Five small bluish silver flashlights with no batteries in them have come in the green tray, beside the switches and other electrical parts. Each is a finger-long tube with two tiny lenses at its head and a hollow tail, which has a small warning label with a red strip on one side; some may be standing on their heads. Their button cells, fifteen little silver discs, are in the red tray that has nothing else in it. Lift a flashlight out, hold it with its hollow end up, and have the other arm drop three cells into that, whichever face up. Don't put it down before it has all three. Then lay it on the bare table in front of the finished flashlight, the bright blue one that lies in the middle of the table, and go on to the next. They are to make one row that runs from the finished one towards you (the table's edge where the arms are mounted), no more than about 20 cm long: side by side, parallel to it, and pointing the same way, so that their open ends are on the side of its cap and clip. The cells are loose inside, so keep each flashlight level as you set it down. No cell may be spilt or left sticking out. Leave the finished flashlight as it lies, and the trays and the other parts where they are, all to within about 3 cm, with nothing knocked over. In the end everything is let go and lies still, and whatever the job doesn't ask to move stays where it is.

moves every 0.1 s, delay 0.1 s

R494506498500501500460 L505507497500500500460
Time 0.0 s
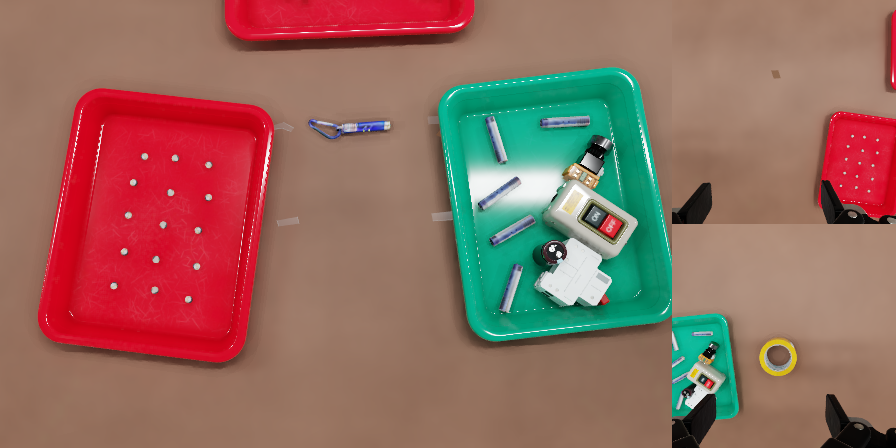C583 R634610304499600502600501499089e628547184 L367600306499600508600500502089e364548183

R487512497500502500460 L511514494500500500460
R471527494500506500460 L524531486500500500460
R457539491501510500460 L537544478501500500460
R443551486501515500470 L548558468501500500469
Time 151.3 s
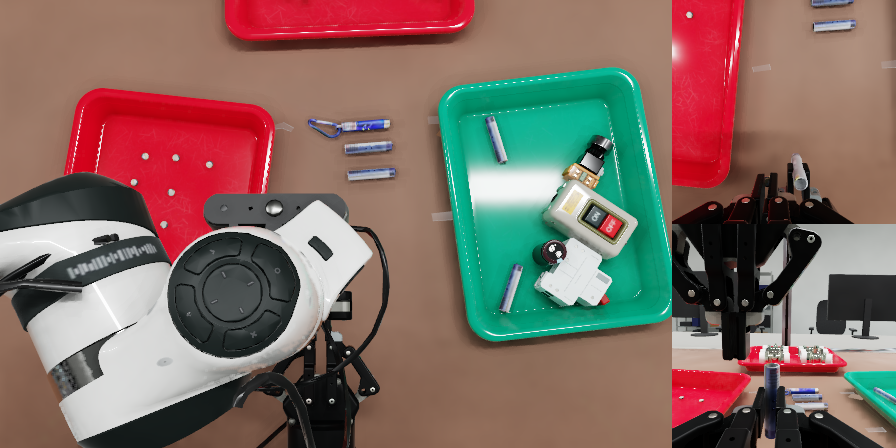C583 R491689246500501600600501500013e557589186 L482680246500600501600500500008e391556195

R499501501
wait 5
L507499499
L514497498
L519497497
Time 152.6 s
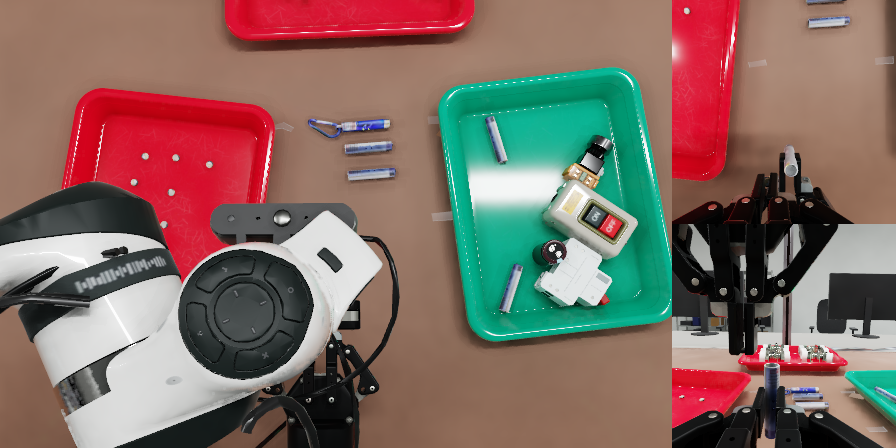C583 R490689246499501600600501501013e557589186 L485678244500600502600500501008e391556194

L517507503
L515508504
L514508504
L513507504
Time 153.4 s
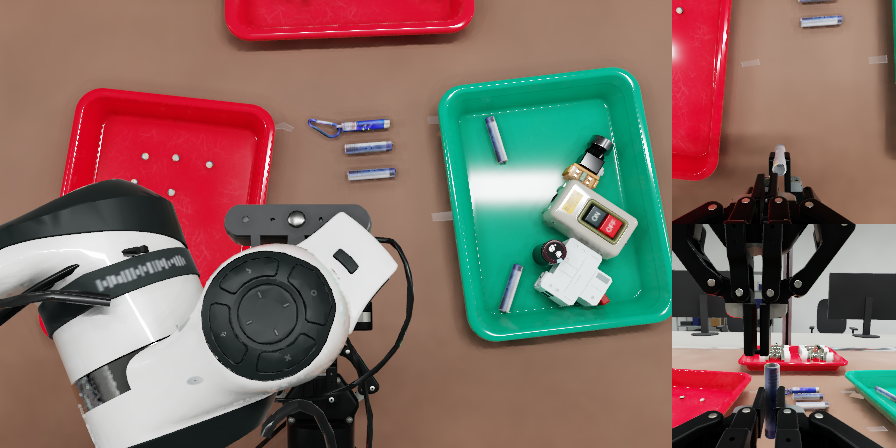C583 R490689246499501600600501501013e557589186 L488679244500600501600500500008e393558195

L505503502
L501501502
L499498501
L497497500
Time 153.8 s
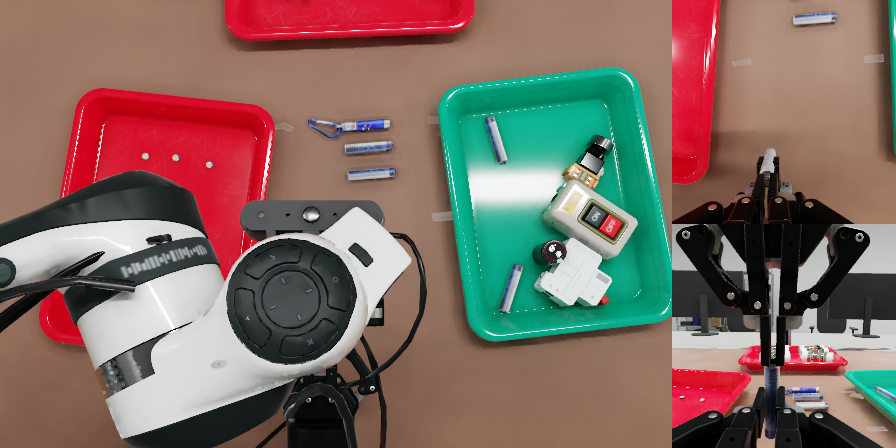C583 R490689246499501600600501501013e557589186 L490681245500600500600500500008e395560198

L497497499
L497497499
L497497499
L497497499
L497497499
L497497499
L497498499
L497499499
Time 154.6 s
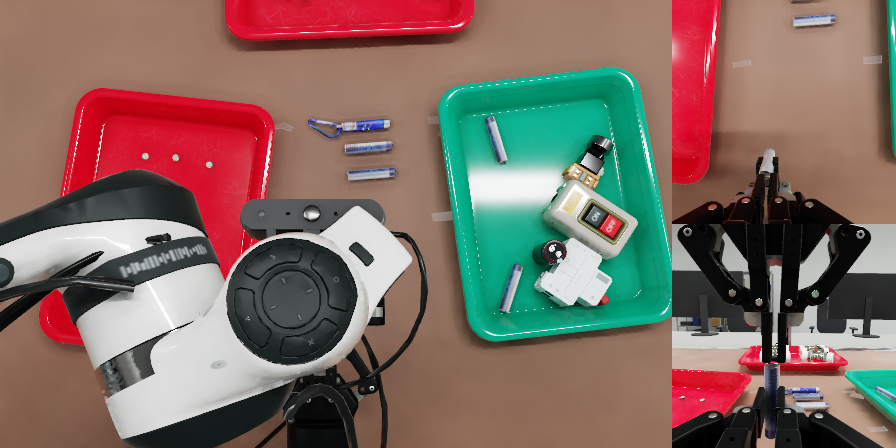C583 R490689246499501600600501500013e557589186 L490680245500600501600500500008e395559198

L497501499
L497502499
L498502499
L499501499
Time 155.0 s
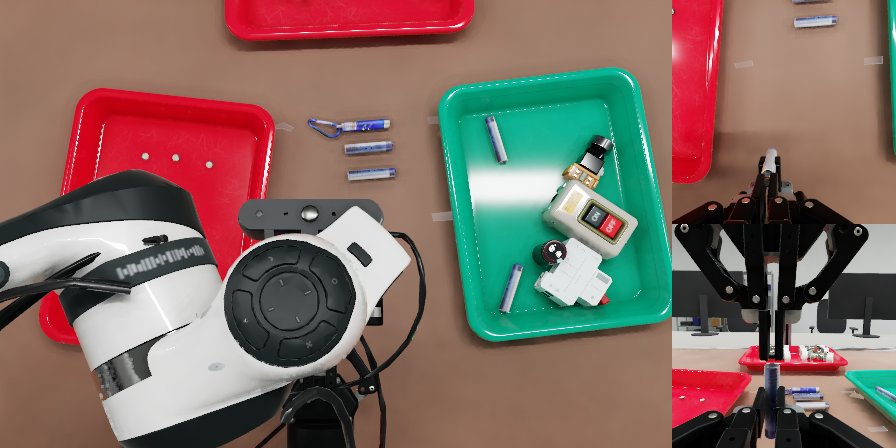C583 R490689246499501600600501500013e557589186 L490680245499600501600501500008e395559197

hold
hold
hold
hold
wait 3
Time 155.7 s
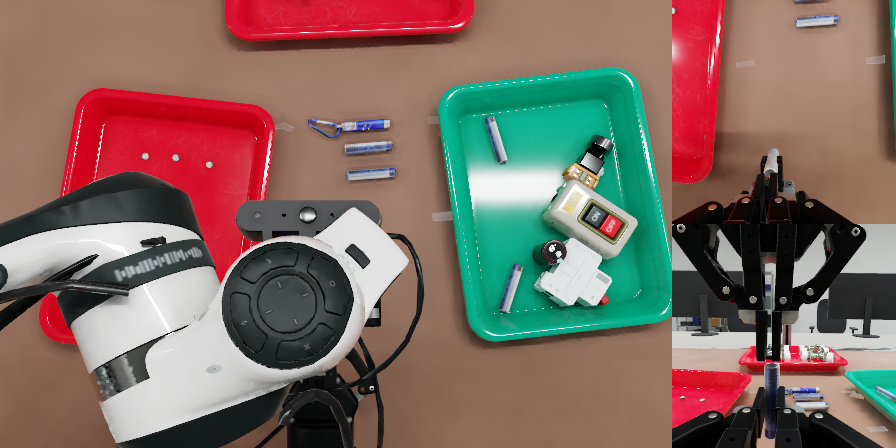C583 R490689246499501600600501500013e557589186 L489680245499600501600501500008e394559197

hold
hold
hold
L500500500
hold
hold
hold
hold
hold
hold
L500500501
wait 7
L500500500499500499514
L500500500499500499513
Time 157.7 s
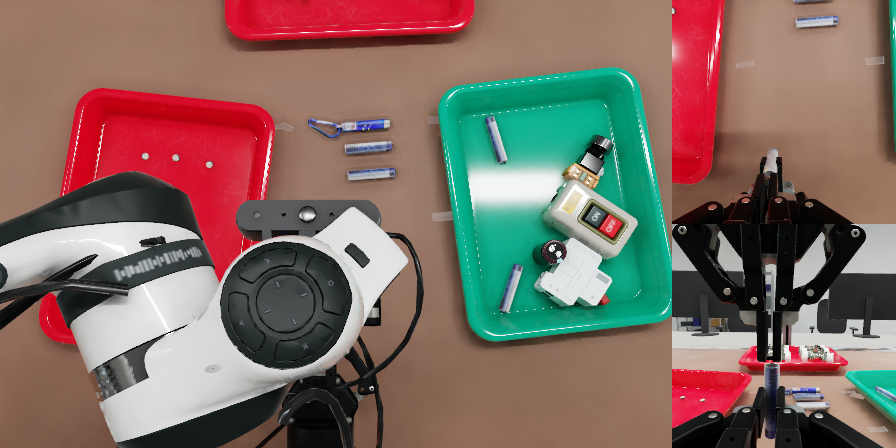C583 R490689246499501600600501501013e557589186 L489680245500600501600500500008e394559197

L500500500499500500513
hold
hold
hold
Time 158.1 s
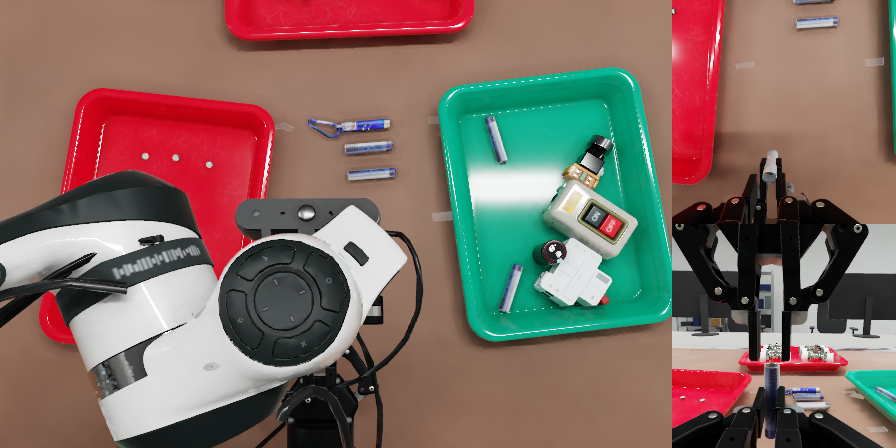C583 R490689246499501600600501501013e557589186 L489680245500600501600500501021e394559197

hold
hold
L495492500
L490484500
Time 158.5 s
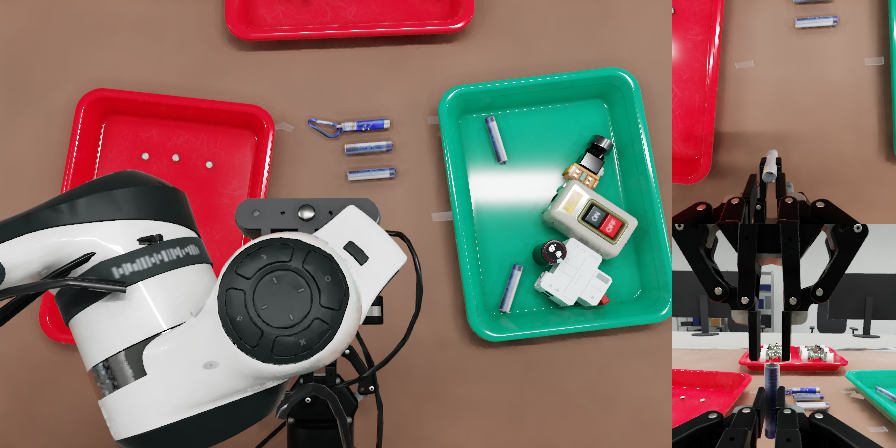C583 R490689246499501600600501501013e557589186 L489680245500600500600500501021e394559197

L468485506
L447488512
L427508518
L415527522
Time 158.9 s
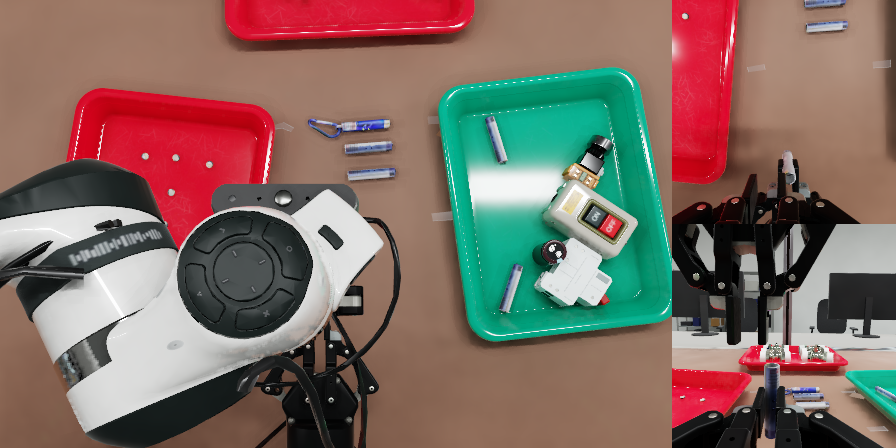C583 R490689246499501600600501501013e557589186 L482677248500600499600500500021e391557195

L412541523
L413549523
L418550521
L423549521
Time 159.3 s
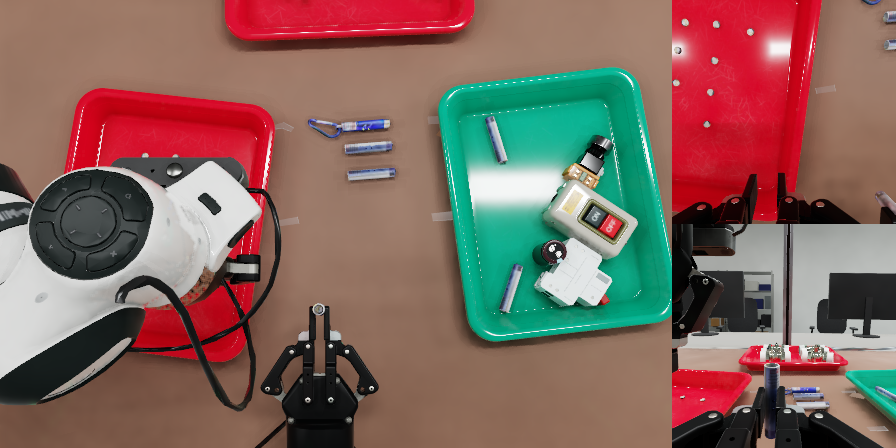C583 R490689246499501600600501501013e557589186 L456689256499600499600501500021e384554194

L441546516
L458546512
L479543507
L492540504502503500500
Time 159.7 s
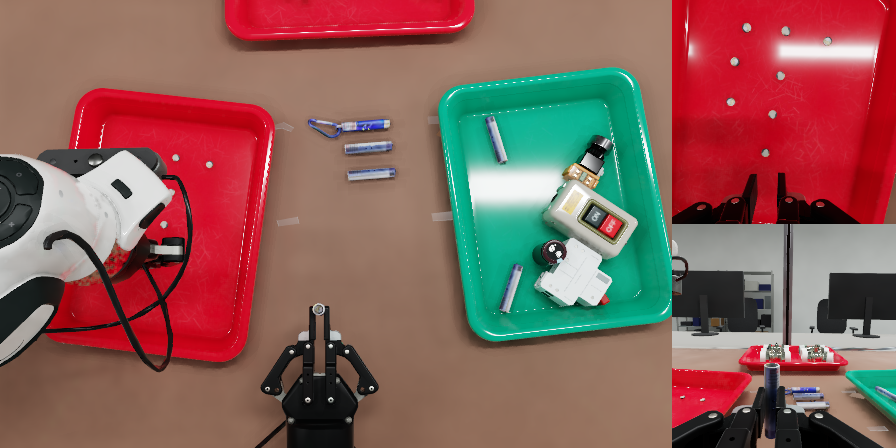C583 R490689246499501600600501501013e557589186 L436702261500600499600500502021e381555198

L501533502501503500500
L504527502
L504519502
L505514503
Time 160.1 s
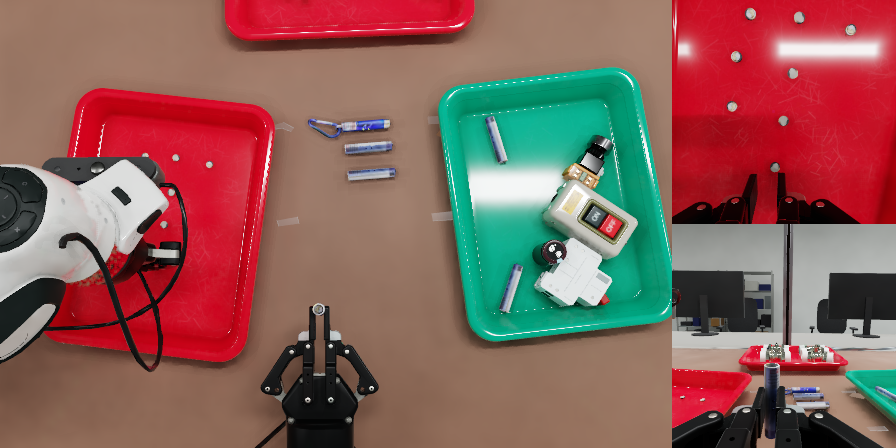C583 R490689246499501600600501501013e557589186 L434711261501600499600499501021e381558204

L506511504
L506509504
L507508504
L507508504
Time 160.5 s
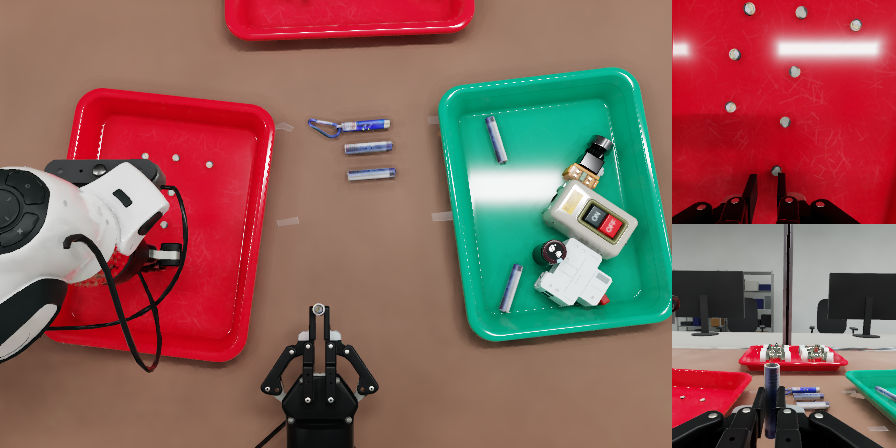C583 R490689246499501600600501501013e557589186 L433712261501600498600499500021e382559205

L507507504
L507507504
L507507504
L507506503
L506505502
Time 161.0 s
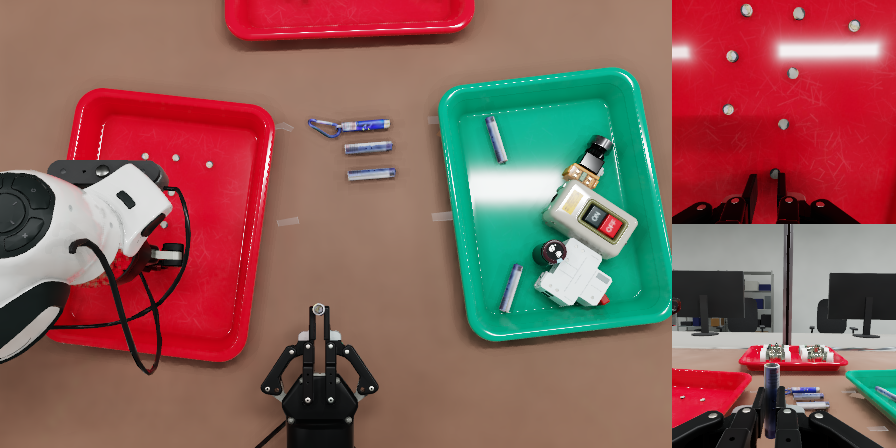C583 R490689246499501600600501501013e557589186 L434713261500600500600500500021e382559206

L503503502
L500501502
L499499502
L498498501
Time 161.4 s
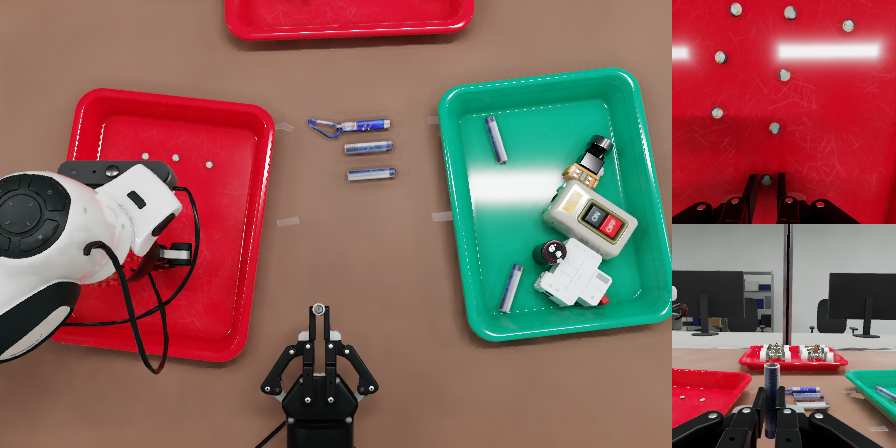C583 R490689246499501600600501501013e557589186 L435715262500600500600500500021e383561207

L499498500
L499498499
L499498499
L499498499
L499498499
L499498499
L499498499
L499498499
L499498499
L499498499
L499498499
L499498499
L499498499
L499498499
L499498498
L498499498
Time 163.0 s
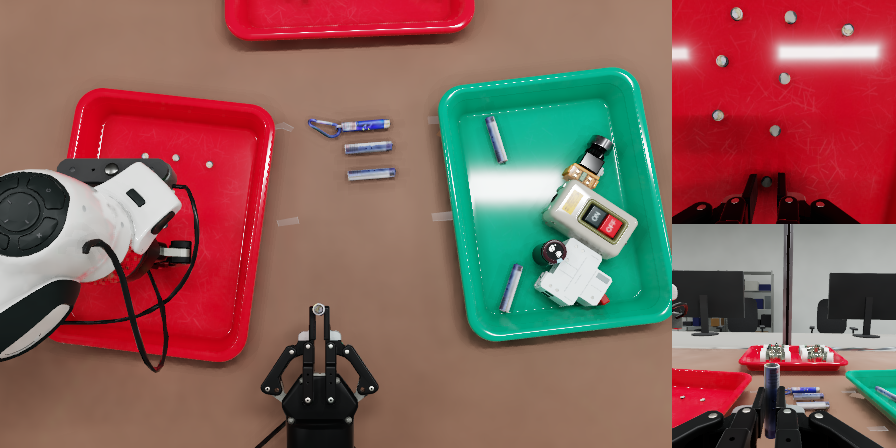C583 R490689246499501600600501501013e557589186 L435714262500600500600500500021e383561207

L498500498
L497500498
L497500498
L498500498
hold
